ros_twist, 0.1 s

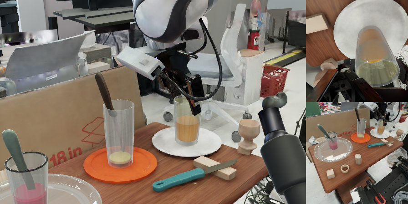R 629 -206 96, -9 -33 -94, 97 -26 0, 65. Camera 72 489 434, 65 -68 -35, -72 -69 0

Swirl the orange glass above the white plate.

twist: {linear: {x: -0.001, y: 0.003, z: 0.005}, angular: {x: 0.00, y: 0.00, z: 0.00}}
gripper: {position: 0.051}
